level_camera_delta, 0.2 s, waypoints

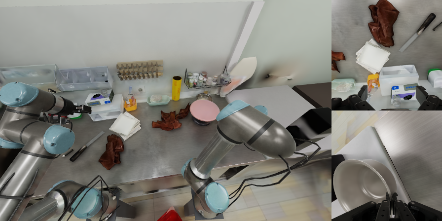R 710 838 530, 47 88 10, -85 41 32, 6. L -443 514 440, -2 86 51, -100 1 -6, 88. Camera 925, 0 75 66, 100 0 0

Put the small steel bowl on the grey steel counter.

R377487490500482500494
